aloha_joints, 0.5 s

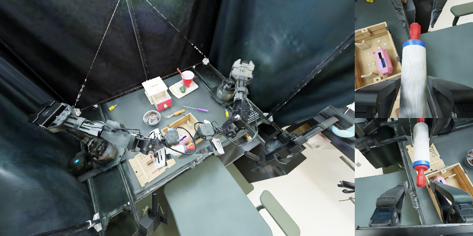R joints 42 28 -34 -40 70 63, -298 48 260, 17 71 -68, 97 -25 -2, 45. L joints -48 -10 11 19 59 -38, -260 149 256, -17 -54 -83, -96 28 2, 39. Camera -434 216 837, 45 -26 -85, -50 -87 0
[-0.833, -0.170, 0.191, 0.340, 1.023, -0.666, 0.63, 0.734, 0.485, -0.600, -0.705, 1.225, 1.096, 0.72]

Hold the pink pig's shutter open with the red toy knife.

[-0.735, -0.152, 0.251, 0.337, 0.959, -0.661, 0.00, 0.691, 0.265, -0.348, -0.593, 1.227, 1.124, 0.74]
